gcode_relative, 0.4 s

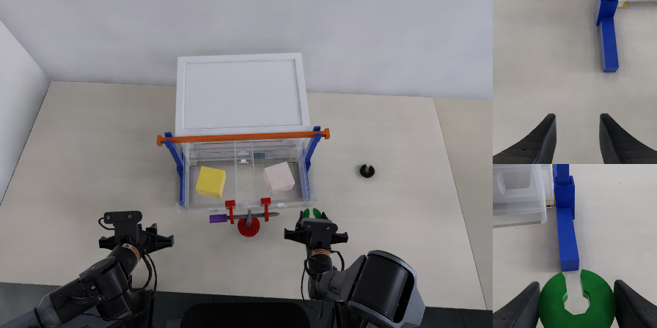R 251 -179 68, 87 -1 -50, -2 -100 0, 53. L 174 249 157, 60 3 -80, 7 -100 2, 31. Camera 10 -6 937, 41 2 -91, 5 -100 0

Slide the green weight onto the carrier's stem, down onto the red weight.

T1 G91 G1 X-20.9 Y38.6 Z9.6 A-0.3 B0.0 C6.9 S11.6
T2 G91 G1 X0.0 Y0.0 Z0.0 A0.0 B0.0 C0.0 S31.6
